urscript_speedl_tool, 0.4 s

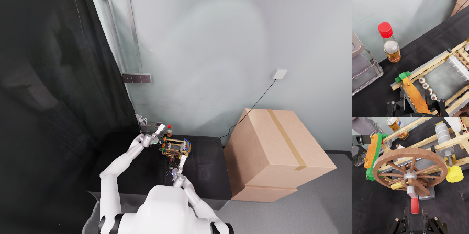R -8 1139 535, -22 56 80, 86 50 -11, 23. L -85 1060 714, 44 72 54, 79 -2 -62, 37. Camera 1213, 2 73 69, 100 -3 0

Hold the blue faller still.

speedl(in_tool([0.188, 0.106, -0.081, 0.14, -0.11, 0.14]), a=5) # right
rq_move(170) # right
speedl(in_tool([-0.049, -0.043, -0.008, -0.45, 0.07, 0.45]), a=5) # left
rq_move(202) # left
